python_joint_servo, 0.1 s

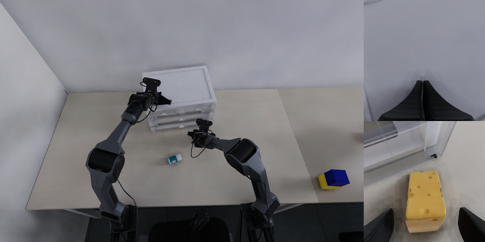R joints 34 123 -70 -55 37 102, 395 -98 21, 52 -20 -83, -30 -95 4, 67. L joints -21 106 -90 -1 33 2, 498 132 244, 67 -23 -70, -32 -95 0, 0. Camera -113 30 1018, 52 -1 -85, -2 -100 -1
right.servo_j([0.595, 2.140, -1.225, -0.954, 0.642, 1.772])
right.gripper.move(0.067)
left.servo_j([-0.372, 1.857, -1.572, -0.024, 0.583, 0.037])
left.gripper.move(0.000)

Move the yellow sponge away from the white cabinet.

right.servo_j([0.577, 2.160, -1.235, -0.971, 0.608, 1.789])
right.gripper.move(0.066)
left.servo_j([-0.376, 1.869, -1.579, -0.009, 0.605, 0.026])
